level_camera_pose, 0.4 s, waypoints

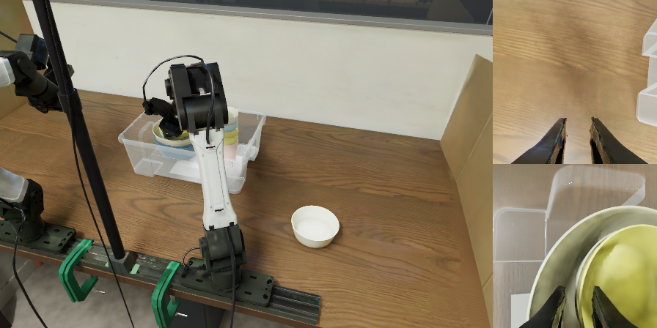R -235 618 937, -41 85 33, 29 -22 93, 21. L -494 504 893, 6 77 63, 100 0 -10, 20. Camera 728, 0 62 79, 100 -1 0
R441655484459585533529478593021 L377626473506577563600500490020

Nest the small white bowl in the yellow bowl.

R454630471464582544547475585020 L377626473506577563600500490021
